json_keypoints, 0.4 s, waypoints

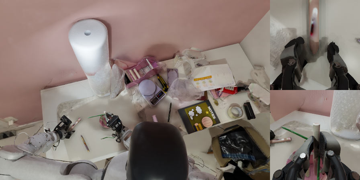R 358 239 152, 64 77 2, 77 -64 -7, 10. L 264 492 19, 47 -30 -83, -53 -85 0, 41. Camera 66 53 1303, 38 1 -92, 8 -100 2
{"right": {"points": [282.0, 146.1, 150.6, 346.9, 248.1, 153.5, 370.0, 229.1, 151.5]}, "left": {"points": [207.8, 527.5, 119.1, 248.0, 466.1, 19.4, 280.2, 517.7, 19.2]}}

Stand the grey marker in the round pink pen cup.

{"right": {"points": [280.8, 145.4, 136.5, 341.4, 251.0, 139.1, 373.3, 224.6, 136.4]}, "left": {"points": [207.8, 527.5, 118.1, 258.8, 483.6, 18.3, 269.3, 500.5, 18.2]}}
